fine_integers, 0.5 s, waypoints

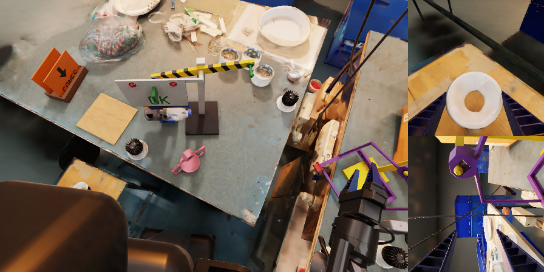R 300 -597 213, 89 -44 -9, -10 0 -99, 59. L 161 425 -212, 75 43 -50, 50 -87 0, 81. Camera 146 -165 762, 35 4 -94, 11 -99 0
30025,-59742,21321,-10519,16075,-15149,5914,16134,42525,-21249,-24289,-6529,-14079,8144

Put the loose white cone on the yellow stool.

26109,-67220,22971,-9071,15904,-16110,5990,16128,42496,-21271,-24288,-6532,-14078,6988
